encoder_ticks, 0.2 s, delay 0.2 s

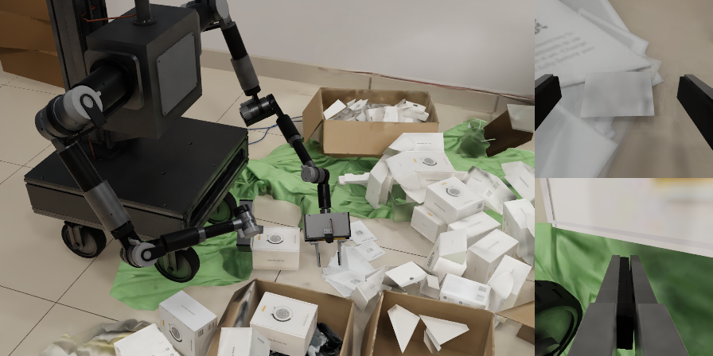R joints 124 -83 -152 -69 65 64 26, 276 53 70, -16 57 -81, 23 -77 -59, 0. L joints -110 -87 143 -59 -46 31 39, 563 52 35, 29 -62 -73, -91 -41 -1, 62. Camera 874 -1413 1387, -28 78 -56, 94 34 0
3460,1099,314,1258,2789,2771,2347,0,798,1054,3680,1377,1530,2405,2494,62

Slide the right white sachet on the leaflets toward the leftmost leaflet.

3460,1099,314,1258,2789,2771,2347,0,794,1046,3679,1392,1522,2399,2504,62
